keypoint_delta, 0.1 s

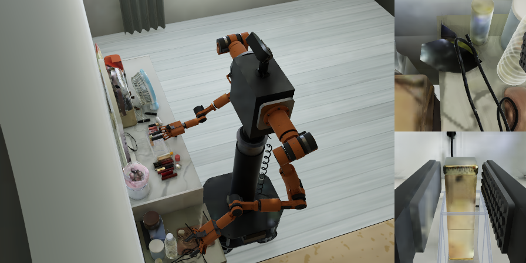R -266 1758 1483, -92 7 -38, -38 2 93, 27. L -43 1775 789, -69 68 -24, -30 3 95, 72. Base. Camera 1839, 0 76 66, 100 0 0

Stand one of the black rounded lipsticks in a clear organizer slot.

R509486509497503505499502506 B500500500
